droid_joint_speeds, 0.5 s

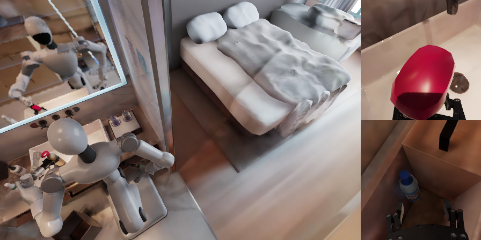R joints -36 32 -37 -73 -97 16 -38, 122 -134 129, 70 58 -41, 10 49 87, 70. L joints 34 35 -34 -116 -18 28 -50, 361 346 416, 71 -43 -55, -54 -84 -4, 55. Camera -590 -248 1730, 47 -29 -84, -52 -85 0

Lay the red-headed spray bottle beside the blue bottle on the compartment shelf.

[-0.45, 0.52, 0.24, -0.73, 0.74, -0.59, -0.28, 0.00, -0.06, 0.05, -0.13, -0.13, -0.21, 0.31, -0.11, 0.79]
